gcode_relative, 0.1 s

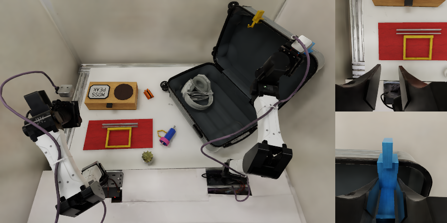R 353 -520 456, 47 -87 18, -88 -47 3, 28. L 192 369 279, 67 3 -74, 3 -100 -1, 31. Camera -180 5 950, 52 -2 -86, -2 -100 2

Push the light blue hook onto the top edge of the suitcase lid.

T1 G91 G1 X0.4 Y0.2 Z0.2 A0.0 B0.0 C0.0 S0.0
T2 G91 G1 X0.0 Y0.0 Z0.0 A0.0 B0.0 C0.0 S31.7
